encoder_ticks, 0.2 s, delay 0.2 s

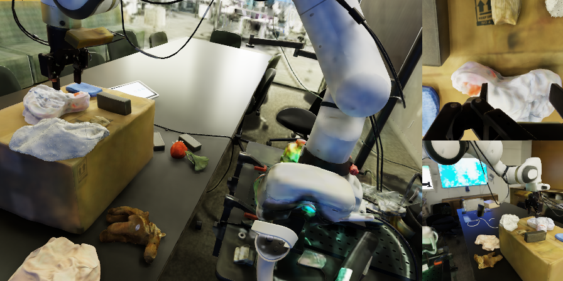R joints -6 41 15 -77 -12 122 14, 750 67 370, 7 -1 -100, 8 100 0, 73. Camera 177 666 688, 17 -84 -51, -94 -29 16
1981,2516,2222,1177,1908,3435,2212,73

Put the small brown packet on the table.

1954,2388,2233,976,1937,3480,2236,73
